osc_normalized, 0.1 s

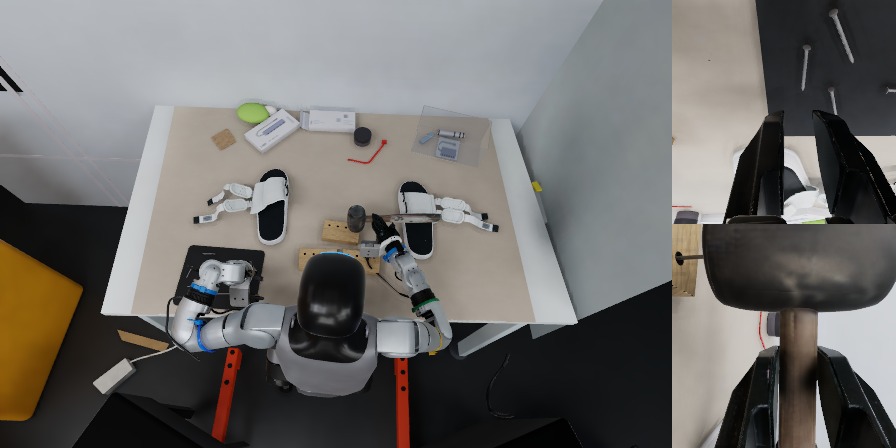R 371 -91 91, 84 52 -12, 11 5 99, 20. L 182 245 48, 36 1 -93, -4 100 -1, 16. Camera -175 -16 1037, 48 3 -88, 10 -99 2

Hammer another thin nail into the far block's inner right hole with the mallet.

[-0.001, -0.004, -0.001, -0.003, -0.005, 0.000, 1.00, 0.000, 0.000, 0.000, 0.000, 0.000, 0.000, 0.61]
